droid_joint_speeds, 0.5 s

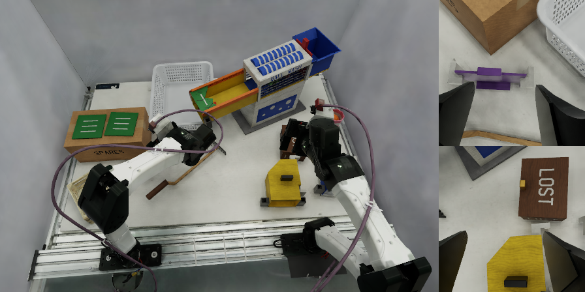R joints 11 52 50 -32 9 20, 285 -262 216, 84 0 -54, -12 -97 -20, 84. L joints -44 100 78 -65 -64 -90, 331 177 158, 64 63 -43, 72 -69 6, 67. Camera -141 10 932, 51 -3 -86, -7 -100 -1

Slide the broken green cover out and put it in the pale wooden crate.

[0.00, 0.00, 0.00, 0.00, 0.00, 0.00, 0.00, -0.07, 0.48, 1.22, -0.37, -0.05, 0.25, 0.00]
